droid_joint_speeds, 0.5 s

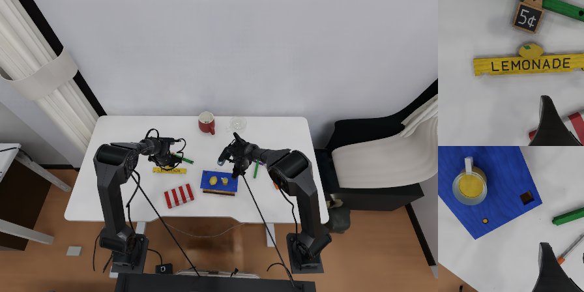R joints 35 121 -73 -15 48 -11, 325 -113 141, 9 -16 -98, 84 -52 16, 30. L joints -12 120 -61 7 26 -17, 367 226 110, 16 -2 -99, -6 -100 1, 29. Camera -135 -16 1090, 52 1 -85, 1 -100 -1

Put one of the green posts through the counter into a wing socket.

[-0.16, 0.09, 0.04, 0.05, -0.16, 0.53, 0.70, 0.00, 0.00, 0.00, 0.00, 0.00, 0.00, 0.70]
